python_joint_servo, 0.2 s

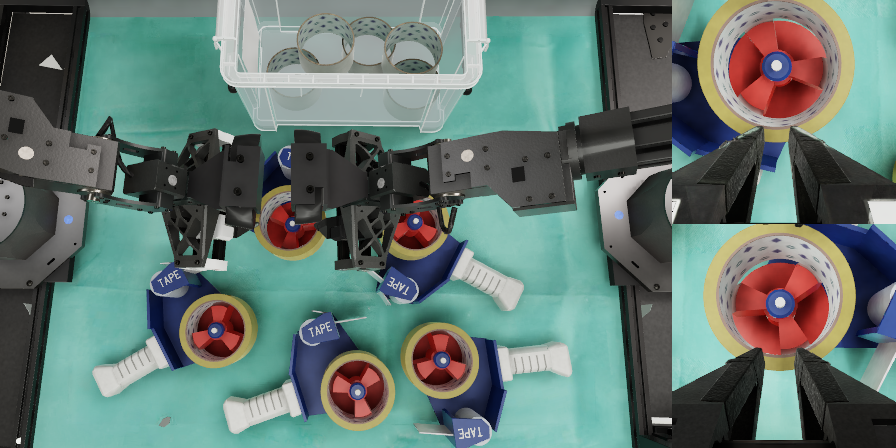R joints 1 12 18 0 24 0, -14 27 114, -2 59 -81, 100 3 0, 13. L joints -2 -12 43 -1 28 1, -14 111 115, -2 -50 -87, -100 4 0, 13. Camera -133 3 687, 19 1 -98, 1 -100 -1
right.servo_j([0.021, 0.213, 0.322, -0.004, 0.427, 0.005])
right.gripper.move(0.013)
left.servo_j([-0.034, -0.212, 0.754, -0.011, 0.484, 0.010])
left.gripper.move(0.013)

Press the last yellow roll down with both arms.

right.servo_j([0.026, 0.243, 0.348, -0.008, 0.400, 0.011])
right.gripper.move(0.012)
left.servo_j([-0.038, -0.176, 0.780, -0.008, 0.431, 0.004])
left.gripper.move(0.012)
